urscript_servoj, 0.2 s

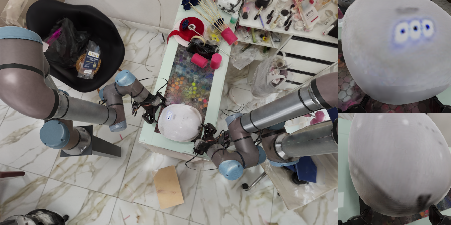R joints 191 -94 153 -158 -132 214, -15 -170 871, 63 23 -74, 73 -49 47, 88. L joints 9 -74 140 -184 -117 -145, 85 7 855, -38 -48 -79, -83 56 7, 88. Camera -182 -13 1858, 27 -2 -96, -8 -100 -1
servoj([3.3337, -1.6330, 2.6689, -2.7643, -2.3017, 3.7319]) # right
rq_move(0) # right
servoj([0.1547, -1.2981, 2.4425, -3.2032, -2.0463, -2.5255]) # left
rq_move(0) # left

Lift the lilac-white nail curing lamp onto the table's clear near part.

servoj([3.3213, -1.6096, 2.6792, -2.8160, -2.3002, 3.7137]) # right
servoj([0.1626, -1.2779, 2.4295, -3.2185, -2.0553, -2.5157]) # left
